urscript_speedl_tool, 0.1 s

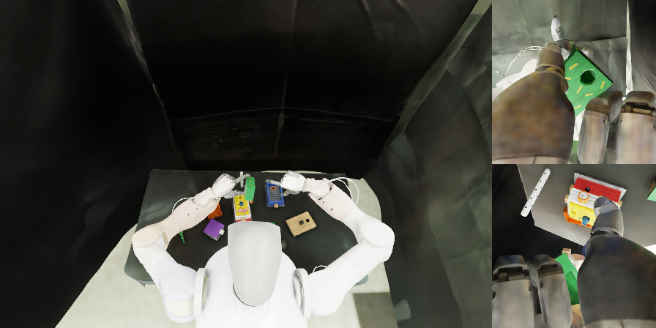R 148 1128 623, -45 80 41, 71 59 -37, 93, tips -62 -44 199, -61 -157 198, -22 -78 97, -3 -80 91, 16 -86 80. L -6 1104 621, 85 39 35, 14 -82 56, 65, tips -52 61 198, -52 141 199, -25 78 97, -3 80 93, 15 86 83. Camera 1352, -1 83 56, 100 1 0

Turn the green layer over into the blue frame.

speedl(in_tool([-0.015, -0.101, -0.243, 0.37, -0.03, 0.30]), a=5) # right
rq_move(0) # right
set_thumb([0.000, 0.000, 0.000]) # right
set_index([0.000, 0.000, 0.000]) # right
set_middle([0.000, 0.000, 0.000]) # right
set_ring([0.000, 0.000, 0.000]) # right
set_little([0.000, 0.000, 0.000]) # right
speedl(in_tool([0.000, 0.000, 0.000, 0.00, 0.00, 0.00]), a=5) # left
rq_move(200) # left
set_thumb([0.000, 0.000, 0.000]) # left
set_index([0.000, 0.000, 0.000]) # left
set_middle([0.000, 0.000, 0.000]) # left
set_ring([0.000, 0.000, 0.000]) # left
set_little([0.000, 0.000, 0.000]) # left
